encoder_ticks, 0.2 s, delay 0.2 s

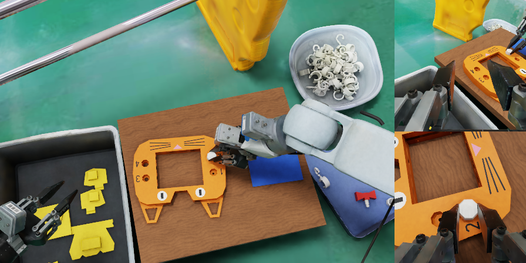R joints -35 47 -28 96 20 -36 -32, 418 -42 187, 19 55 -81, 94 -33 0, 21. L joints 107 -12 -23 -100 -65 -27 29, 370 268 323, 63 -71 -32, -70 -69 17, 35. Camera 114 61 1193, 35 -8 -94, -21 -98 0
1647,2581,1727,3140,2271,1642,1684,21,3262,1916,1781,907,1313,1743,2375,35

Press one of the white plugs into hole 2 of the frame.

1668,2576,1699,3137,2296,1648,1702,6,3262,1916,1781,907,1313,1743,2375,36
